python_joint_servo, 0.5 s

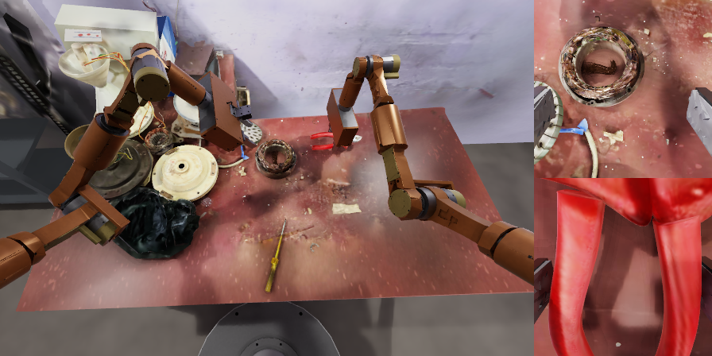R joints 162 -98 -65 -52 -17 101 89, 732 -217 32, 0 0 -100, -100 -8 0, 59. L joints 24 92 -62 -94 -44 96 14, 615 48 213, 11 -54 -83, -98 -18 -1, 59. Base. Head 0 62. Camera 212 2 722, 48 0 -88, 0 -100 0
right.servo_j([2.819, -1.717, -1.136, -0.899, -0.290, 1.755, 1.554])
right.gripper.move(0.059)
left.servo_j([0.416, 1.610, -1.078, -1.649, -0.762, 1.684, 0.240])
left.gripper.move(0.059)
base.move(0.000, 0.000, 0.000)
head.move(0.000, 1.081)

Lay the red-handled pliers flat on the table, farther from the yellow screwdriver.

right.servo_j([2.811, -1.704, -1.153, -0.853, -0.266, 1.706, 1.571])
right.gripper.move(0.019)
